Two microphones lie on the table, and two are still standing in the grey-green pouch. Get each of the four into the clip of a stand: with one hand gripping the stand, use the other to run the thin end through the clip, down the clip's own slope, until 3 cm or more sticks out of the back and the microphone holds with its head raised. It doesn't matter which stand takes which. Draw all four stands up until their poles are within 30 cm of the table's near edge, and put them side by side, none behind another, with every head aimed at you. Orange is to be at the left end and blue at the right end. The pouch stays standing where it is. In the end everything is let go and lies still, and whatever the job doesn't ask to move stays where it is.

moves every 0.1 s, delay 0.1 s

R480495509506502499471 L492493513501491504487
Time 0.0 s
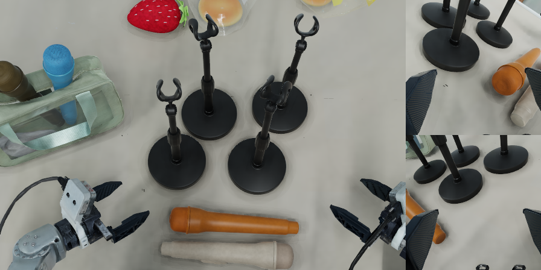C567 R566704308434532567575526561082e584693234 L474705307579528555561464430083e440694236

R461489518513503499471 L484485526502483508487
R441483523518505498483 L477476538504475512492
R435481525520507496500 L472473542504471514500
R436480522519507496500 L469472542503468514500
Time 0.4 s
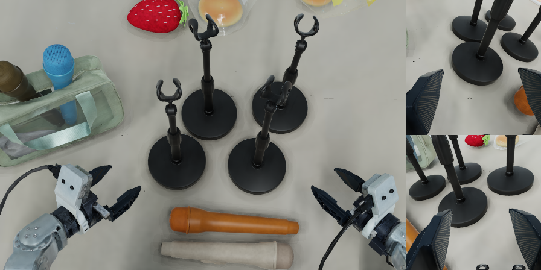C567 R550699317439520577579515559055e578699237 L468698319558533574581476447070e441694242

R442481519517507496500 L469473540502468514500
R459487511511504496500 L469475537501467514500
R471492506507502497500 L468476535501467515500
R485496501504501498500 L469478532500467515500
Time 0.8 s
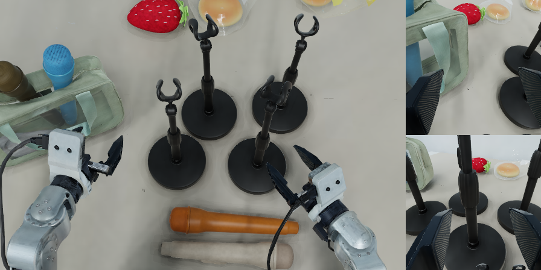C567 R536694323446511583584502554055e570704242 L459686334521534592598492481070e446693257

R490498500 L468479531498467515500
R494497499 L471483526497470514500
R494499498 L475485521496473512500
R495499498 L481489515496479510500
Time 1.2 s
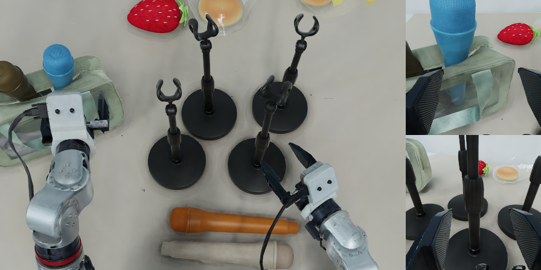C567 R534694323447510584584501554055e569705242 L450678344482535592598507516070e453689271

R495499498 L487490512497484508500e506484516
R496499499 L493494506498491506500e500489507
R497499499 L501496504500497503500
R498499500 L505496503
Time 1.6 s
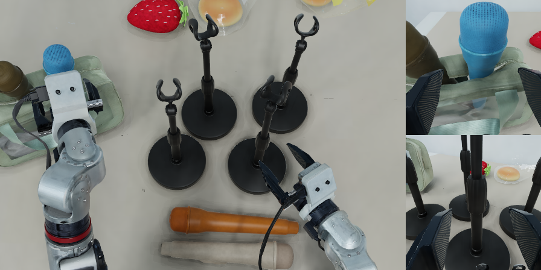C567 R533694323446510584584501554055e569705242 L446677347466536587594514530070e456685275

L504495502
L504495502
L504495502
L503496502
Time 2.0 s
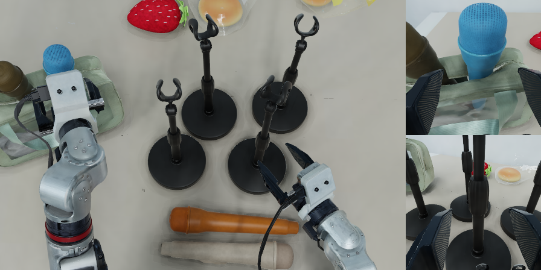C567 R533694323446509583584501555055e568705242 L446676347466535587594514530070e456685275

L502498501
hold
hold
hold
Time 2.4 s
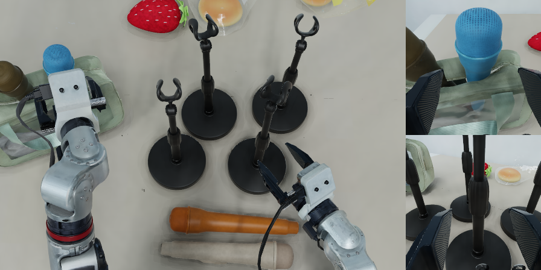C567 R533693323446509583584501555055e568705243 L447676347467535588594515530070e455684276

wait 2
R492502511 L493504511
R484503522 L487509523500500499500
R480505528 L483511529
R481507527 L485511529
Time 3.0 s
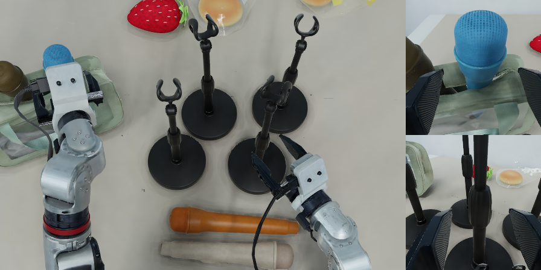C567 R529693329445508583584501555055e566704248 L444678353468535588595514529070e454682276

R487506518 L490508519
R493504510 L493505511
R498502503 L496501504
R498499502 L497498502
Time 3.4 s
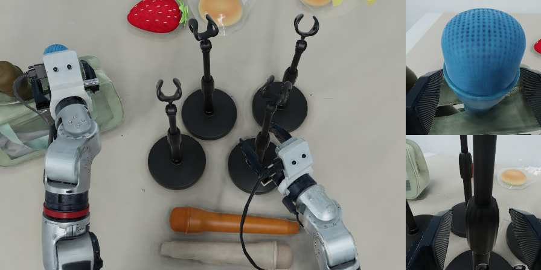C567 R526696334446510583584501554055e563704253 L442681359467536587595514529070e454680277

R499498501501499500460 L497496500501500500460
R499497500501499500460 L498496500501500500460
R499497500501499500460 L498496500501500500460
R500497500501500500477 L499497500501499500460
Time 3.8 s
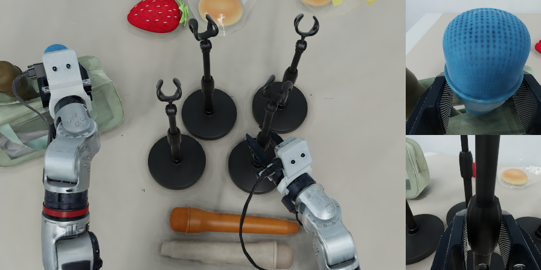C567 R525696334445510583584501555024e563704253 L442681359468536587595514529048e454680278

R500497500501500500477 L499497500501499500460
R500497500501500500477 L498497500501499500460
R501493501501506500490 L501478498505500502490
R503489502500511500490 L504459496509500503490
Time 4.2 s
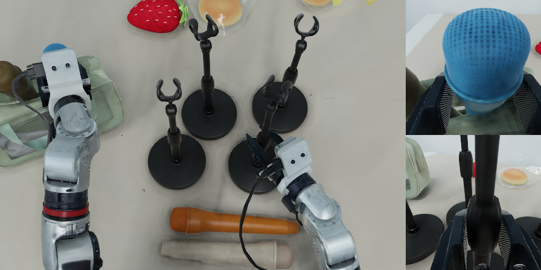C567 R526696334447511584585501553024e562704253 L442679359467534588594514530048e454679278

R505489503501521500490 L506445491512500504490
R506491503502527500490 L508444488513500504490
R506495502503525500490 L511447483512500505490
R504498501502520499490 L514448480512500505490
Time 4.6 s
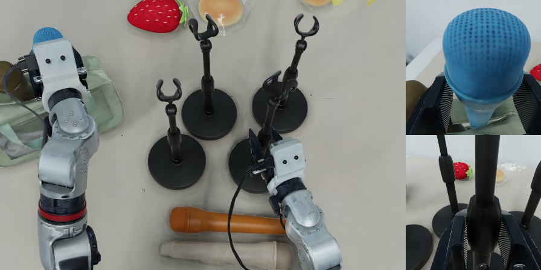C567 R527694335472512595596502528024e556706252 L444660355465518592594514533048e454676279

R503500501502511499490 L517451476512501504490
R498502500502504500490 L518454474512501504490
R497501499 L520458472511501504490
R498499500 L520459470511501504490
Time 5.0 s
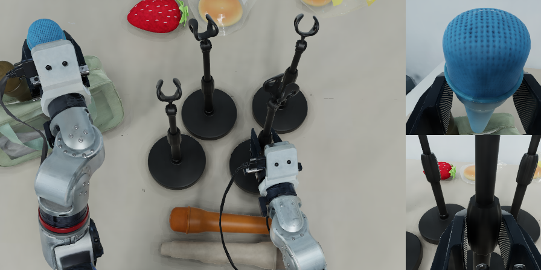C567 R529696335482511598598500518024e552707251 L449641346465501594593512535048e455674280

R497498499 L520470477514510503490
R497498499 L520481485517519503490
R497498499 L523486488519527503490e467519471
R497498499 L532482487519532502490e472517471
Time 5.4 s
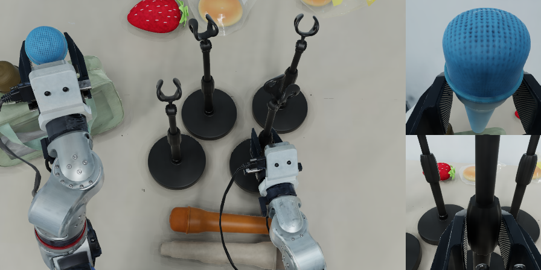C567 R529696335482511598598500518024e552707251 L455633339481482597597510521048e452676278

R498499499 L535480482518535501490
L536481479516535501490
L533483475515534501490
L533484473514534502490
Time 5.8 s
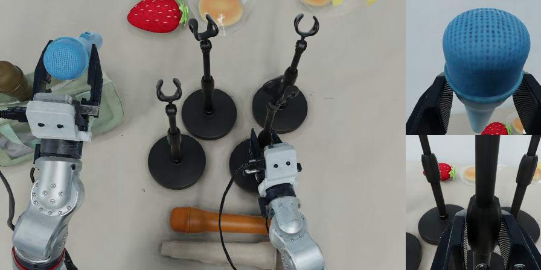C567 R528696335482511598598500519024e552707250 L466626332520463591598512483048e445681270

L532487470514533502490
L532489468514533502490
L531493467514533502490
L532496466513533502490
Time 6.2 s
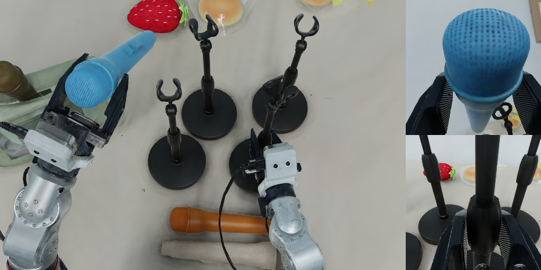C567 R528696335481511598598500519024e552707250 L479621320555450567583521448048e445684267

L532500464513532503490
L533504463512532503490
L530507467510530503490
L528508470509528503490
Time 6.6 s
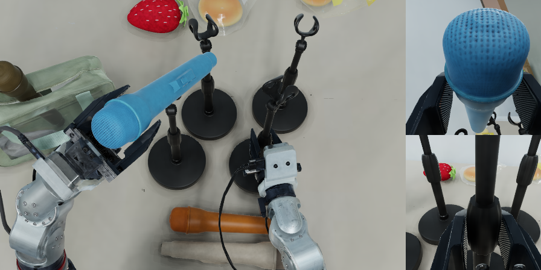C567 R528696335481511598598500519024e552707250 L490621306576444533558535426048e448687268

L521507477506522502490
L516506483505517502490
L508505492501510501490
L502504499499505499490
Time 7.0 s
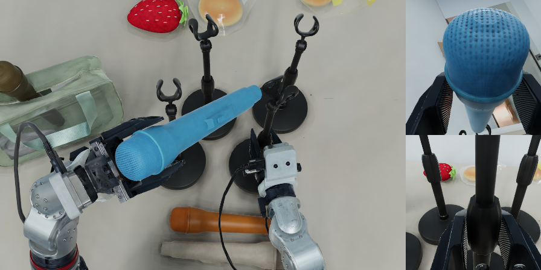C567 R528696335481511598598500519024e552707250 L496622298583445511540545420048e450688269

L499503502497502499490
L499503503497501498490
L499503504497501499490
L499503504497501499490
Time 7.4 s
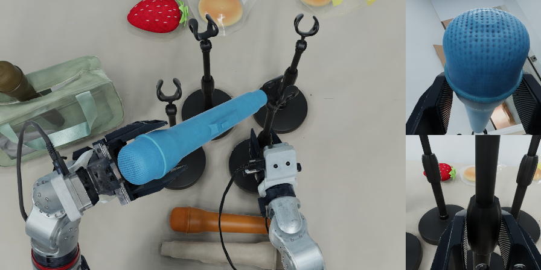C567 R528696335481511598598500519024e552707250 L496622297582444510539544419048e451688269

L499503504
L499502502
hold
hold
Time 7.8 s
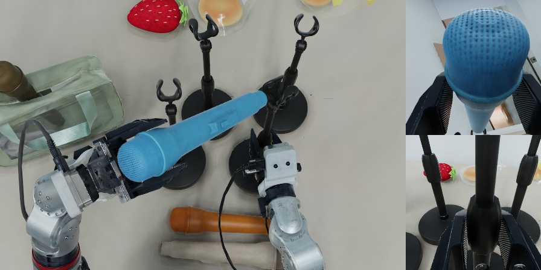C567 R528696335481511598598500519024e552707250 L496623298582444510539542418048e451689269

hold
L502504504
L505507507
L507510509
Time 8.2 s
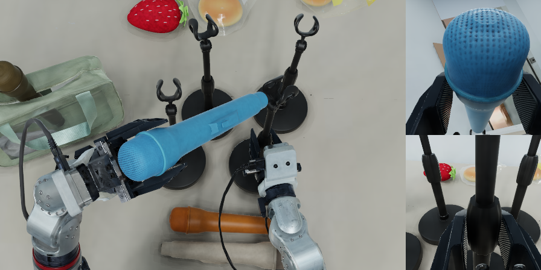C567 R528696335481511598598500519024e552707250 L496624299582444510538542418048e451689269

L508511509
L510511510
L512510511
L514509512
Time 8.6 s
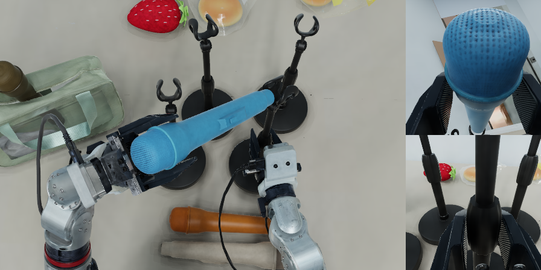C567 R528696335481511598598500519024e552707250 L499628303582444511539541417048e454691269

L514508511
L518511514
L521514518
L526517522
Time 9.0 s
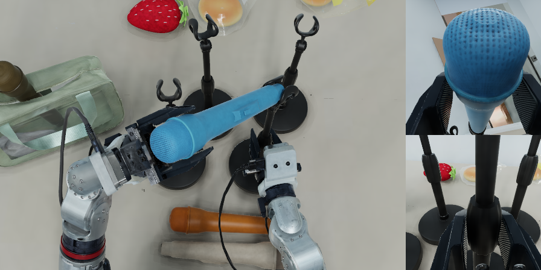C567 R528696335481511598598500519024e552707250 L505632308582443511539540417048e459693271

L528519523503499502490
L527517521503499502490
L523515518
L518511514
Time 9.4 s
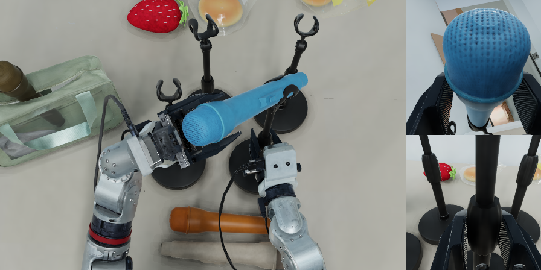C567 R529696335482511598598500518024e552707250 L513638315582444510539542418048e466693273

L516510512
L512508507
R498501500 L509507505
R498501500 L507506504498500503490
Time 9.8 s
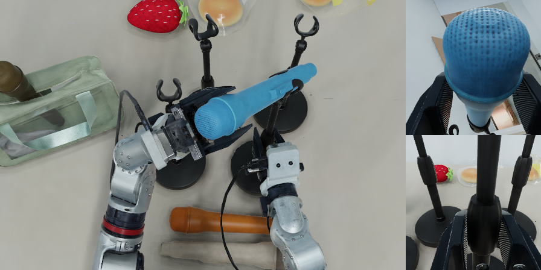C567 R530695336483510598599500517024e552707250 L516638317581442509540544420048e469693275

R498501500 L506506504497500503490
R498501500 L503504500497500503490
R498501500 L500501497497500503490
R497501500 L500501497498500503490
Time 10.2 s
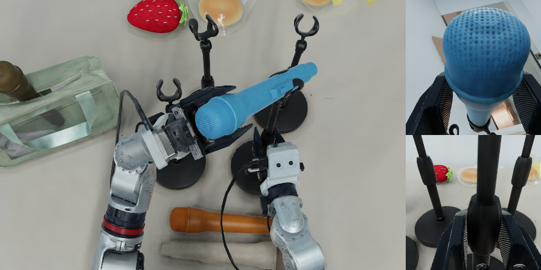C567 R530695336483510598599500517024e552707251 L516639317581443510541543419048e469692275

R498501500 L502501497
L502501498
L503501498
L503501498
L503501498
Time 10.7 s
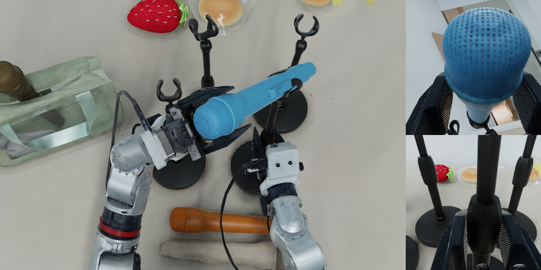C567 R530695336483510598598499517024e552707251 L515639317582444511541543419048e468693274

L503501498
L502501498
L502501498
L501501498
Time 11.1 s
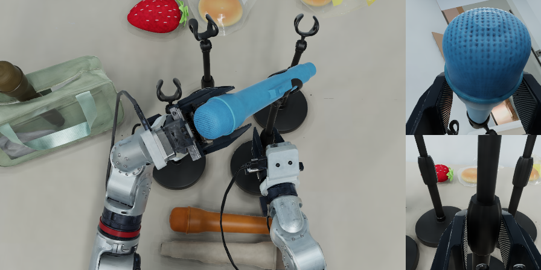C567 R530695336483510598598499517024e552707251 L515639317582444511541543419048e468693274

hold
hold
hold
hold
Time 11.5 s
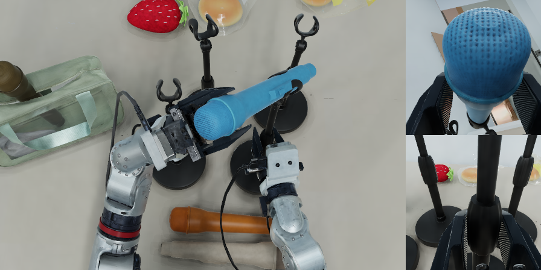C567 R529695336483510598598500517024e552707251 L515639317582444511540543419048e468693274

L501500500500500500524
L501500500500500500524
L500499501500499499520
R504500500 L495495502501498498500
